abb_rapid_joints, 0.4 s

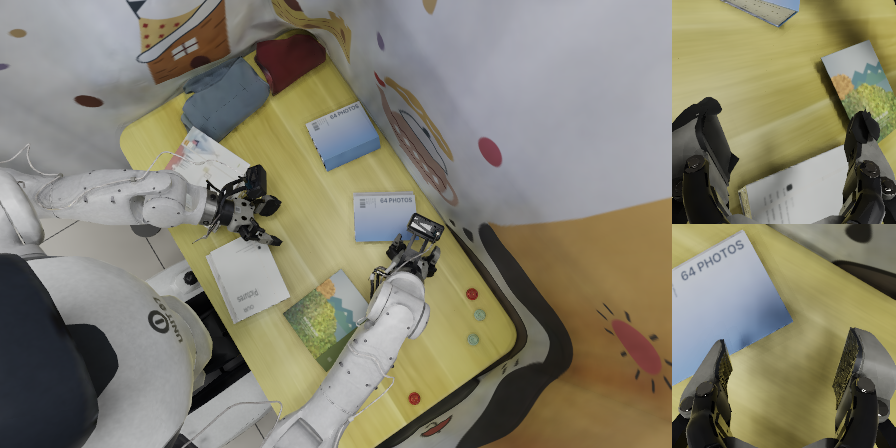R joints -55 -76 63 -79 -67 -8 58, 566 -102 90, 57 34 -75, 51 -86 0, 82. L joints 109 -57 -71 -121 42 1 -24, 323 107 111, 65 -58 -49, -36 -80 47, 87. Camera 348 -95 1086, 9 13 -99, 84 -54 0
T_ROB_R: MoveAbsJ [-54.8,-75.8,63.5,-79.4,-66.6,-7.5,57.7], vmax, fine, tool0;
T_ROB_R: g_MoveTo 82.4;
T_ROB_L: MoveAbsJ [108.8,-56.5,-70.8,-121.4,41.9,1.4,-23.9], vmax, fine, tool0;
T_ROB_L: g_MoveTo 86.9;

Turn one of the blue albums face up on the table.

T_ROB_R: MoveAbsJ [-52.6,-76.8,62.0,-75.6,-66.4,-9.7,57.7], vmax, fine, tool0;
T_ROB_R: g_MoveTo 81.3;
T_ROB_L: MoveAbsJ [96.0,-59.0,-67.2,-112.0,48.4,-5.1,-25.1], vmax, fine, tool0;
T_ROB_L: g_MoveTo 87.4;
